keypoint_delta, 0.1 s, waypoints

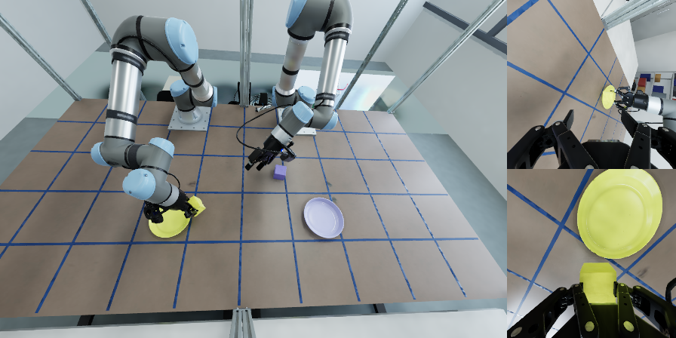R -219 701 221, 23 97 13, -61 4 79, 52. L 35 575 345, -58 70 -41, -57 -71 -42, 88. Camera 793, 6 85 52, 100 -7 0

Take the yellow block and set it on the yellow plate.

R419510486435510508486505444 L500499500503505502499497498
